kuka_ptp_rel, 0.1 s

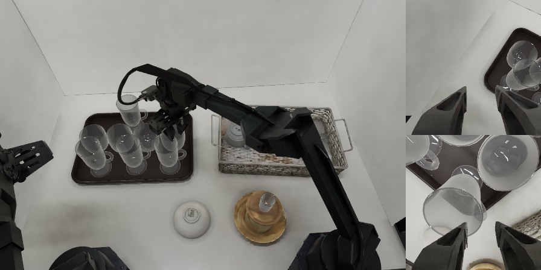R joints 42 45 -35 3 83 0, 380 84 159, -10 2 -100, 68 -73 -8, 30. L joints 29 -47 56 0 35 -2, 232 424 292, 61 36 -71, 51 -86 0, 30. Camera -105 34 832, 58 -4 -81, -7 -100 0

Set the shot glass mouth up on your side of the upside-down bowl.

R: PTP_REL {A1 -0.08, A2 -5.37, A3 8.74, A4 -0.24, A5 -3.41, A6 -0.01}
R: GRIP(36.7)
L: GRIP(31.1)
